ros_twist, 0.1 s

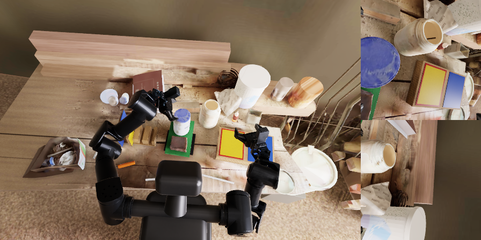R 458 -326 311, 93 27 -25, 28 -96 -1, 107. L 524 33 297, 11 -64 -76, -98 -17 0, 107. Camera -81 -14 1292, 49 2 -87, 7 -100 1

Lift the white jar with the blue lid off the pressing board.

right_twist: {linear: {x: 0.000, y: 0.000, z: 0.000}, angular: {x: 0.00, y: 0.00, z: 0.00}}
right_gripper: {position: 0.107}
left_twist: {linear: {x: -0.002, y: 0.012, z: -0.003}, angular: {x: 0.00, y: 0.00, z: 0.00}}
left_gripper: {position: 0.107}
